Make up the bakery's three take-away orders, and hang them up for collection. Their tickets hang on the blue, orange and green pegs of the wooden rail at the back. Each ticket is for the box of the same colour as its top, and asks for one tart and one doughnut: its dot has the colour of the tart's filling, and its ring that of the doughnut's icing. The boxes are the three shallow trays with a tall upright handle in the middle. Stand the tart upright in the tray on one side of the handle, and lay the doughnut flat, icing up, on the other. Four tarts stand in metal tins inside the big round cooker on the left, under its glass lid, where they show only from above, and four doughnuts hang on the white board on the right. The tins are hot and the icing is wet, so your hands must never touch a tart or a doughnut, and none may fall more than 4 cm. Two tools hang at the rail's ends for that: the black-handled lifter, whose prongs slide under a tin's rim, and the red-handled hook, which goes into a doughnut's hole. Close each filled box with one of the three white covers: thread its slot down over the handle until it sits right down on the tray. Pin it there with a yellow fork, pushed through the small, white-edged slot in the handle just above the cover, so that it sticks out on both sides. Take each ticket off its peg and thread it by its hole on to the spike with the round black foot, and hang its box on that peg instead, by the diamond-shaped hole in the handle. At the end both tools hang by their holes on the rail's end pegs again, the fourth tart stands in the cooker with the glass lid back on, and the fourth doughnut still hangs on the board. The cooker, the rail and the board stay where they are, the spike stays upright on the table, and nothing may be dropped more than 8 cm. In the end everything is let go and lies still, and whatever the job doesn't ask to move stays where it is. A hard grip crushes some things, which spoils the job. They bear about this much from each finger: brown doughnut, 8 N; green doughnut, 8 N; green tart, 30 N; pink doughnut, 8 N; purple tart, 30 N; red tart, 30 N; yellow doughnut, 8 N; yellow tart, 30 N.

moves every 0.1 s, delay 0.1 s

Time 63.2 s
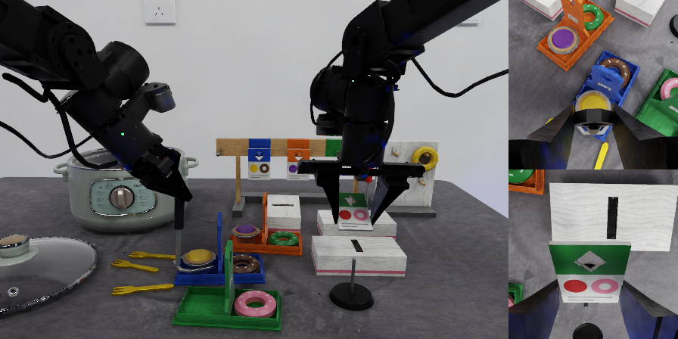C515 R535555378498600507600502496047 L473545384554577535554501416030

R499504476489501500490
R499506477490501500490
R499507475490500499490
R501506479492500499490
R501505483494500499490
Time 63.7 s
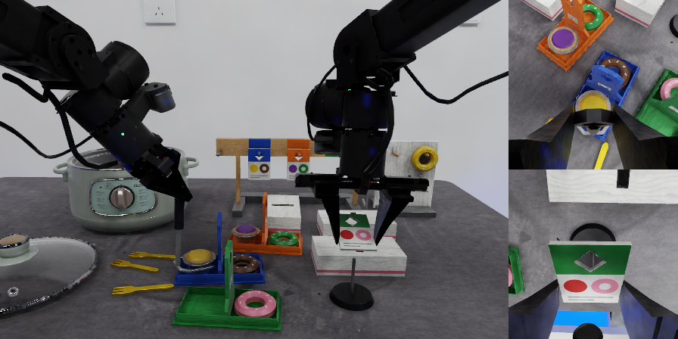C515 R533558368497600492600502495047 L473545384554577535554501416030

R501505486495500498490
R501504487496500498490
R502504488497500498490
R502504489497500499490
R501503490497500499490
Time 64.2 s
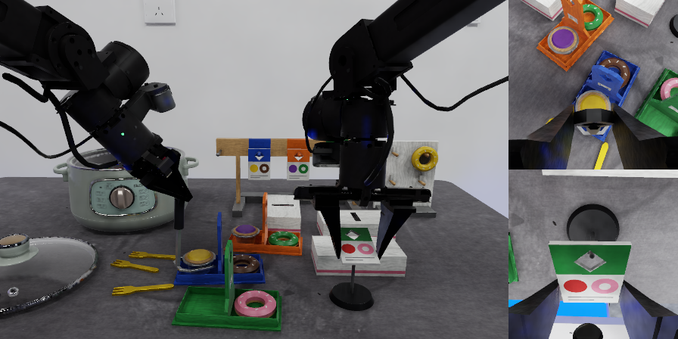C515 R533560363499599486600501496047 L473545384554577535554501416030

R501502490497500499490
R501502491
R502501494
R502499496
R502499497
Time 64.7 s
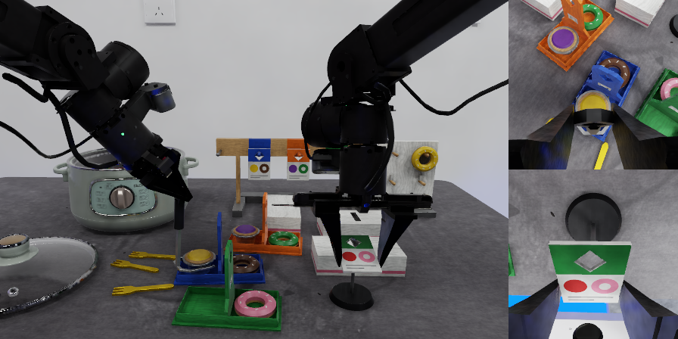C515 R533561361499599484600501496047 L473545384554577535554501416030

R502499497
R501499497
R501499497
R501499497
R501499498
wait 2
